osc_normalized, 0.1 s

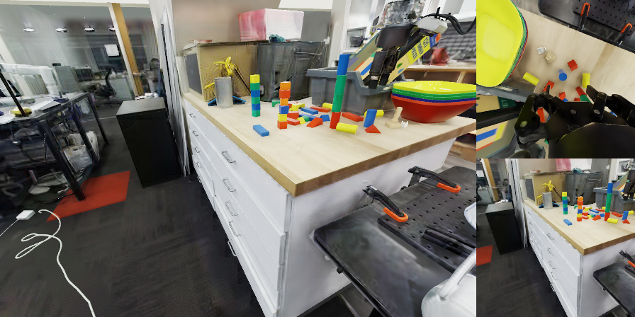R 404 -147 135, 3 3 -100, -28 96 2, 88. Camera -12 538 250, 82 -34 -47, -41 -91 -6

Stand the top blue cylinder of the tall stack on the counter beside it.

[-0.002, -0.001, -0.001, 0.000, 0.000, 0.000, -0.99]
